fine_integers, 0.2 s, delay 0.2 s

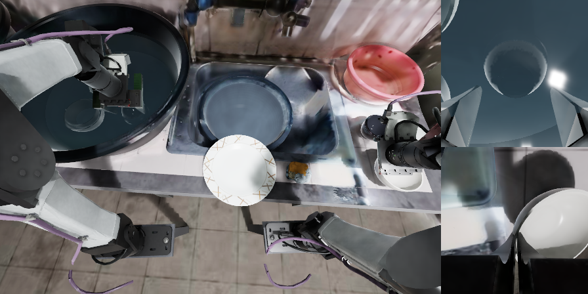R 175 -461 269, 32 -30 -90, -9 -95 29, 2. L 386 285 265, 32 -1 -95, -1 -100 1, 87. Camera 42 4 752, 39 -2 -92, -2 -100 2
17507,-46065,26914,27932,-591,4876,192,38592,28541,26462,30859,-125,5151,8693

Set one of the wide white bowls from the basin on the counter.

17755,-46184,24938,28168,-741,4930,0,39679,28599,23242,30909,30,5051,8353
